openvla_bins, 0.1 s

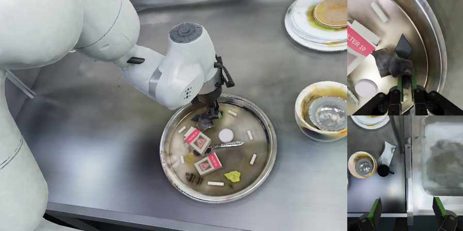R 496 -94 317, 34 13 93, 94 -2 -34, 88. L 127 -11 876, 29 47 83, -6 -86 50, 16. Camera 721, -28 -55 -78

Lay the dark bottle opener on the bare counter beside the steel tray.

128 128 128 128 128 128 255 130 125 124 128 135 124 0
